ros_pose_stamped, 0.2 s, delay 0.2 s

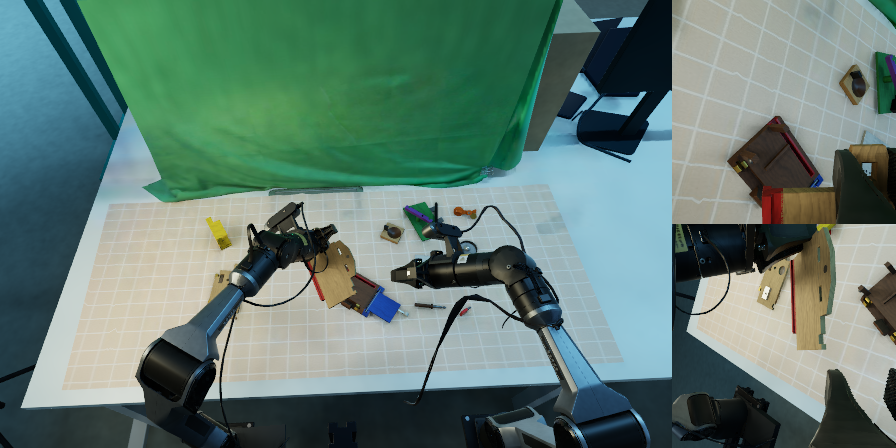R 262 -92 283, 27 73 -62, 32 -68 -66, 27. L 387 75 205, 51 -35 -79, 25 -81 53, 20. Camera -112 33 1027, 56 0 -83, -2 -100 -2
right_pose: {position: {x: 0.2624, y: -0.0916, z: 0.2832}, orientation: {x: -0.896, y: -0.094, z: -0.190, w: 0.389}}
right_gripper: {position: 0.0271}
left_pose: {position: {x: 0.3874, y: 0.0746, z: 0.2053}, orientation: {x: 0.924, y: 0.196, z: 0.225, w: 0.238}}
left_gripper: {position: 0.0196}

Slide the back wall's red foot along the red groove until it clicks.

right_pose: {position: {x: 0.2634, y: -0.0641, z: 0.2792}, orientation: {x: -0.883, y: -0.111, z: -0.159, w: 0.427}}
right_gripper: {position: 0.0265}
left_pose: {position: {x: 0.3710, y: 0.0586, z: 0.2274}, orientation: {x: 0.895, y: 0.247, z: 0.217, w: 0.301}}
left_gripper: {position: 0.0000}
